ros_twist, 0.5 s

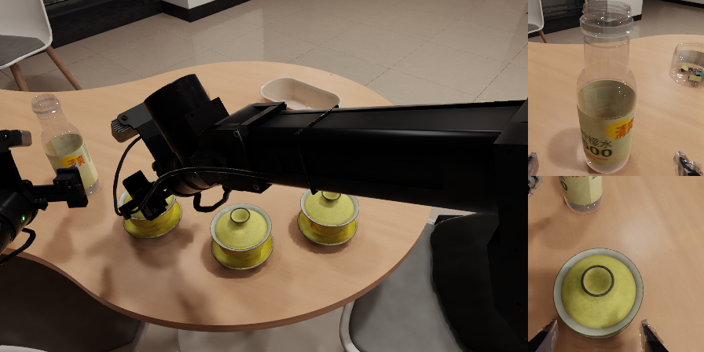R 426 132 125, 53 53 -66, 71 -70 1, 52. L 462 319 122, 97 4 -23, 4 -100 1, 88. Camera 9 -11 510, 74 -1 -67, -3 -100 -2

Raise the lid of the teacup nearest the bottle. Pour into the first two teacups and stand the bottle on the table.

right_twist: {linear: {x: 0.041, y: 0.052, z: -0.051}, angular: {x: 0.00, y: 0.00, z: 0.00}}
right_gripper: {position: 0.052}
left_twist: {linear: {x: 0.113, y: 0.005, z: -0.020}, angular: {x: 0.00, y: -0.01, z: 0.00}}
left_gripper: {position: 0.088}
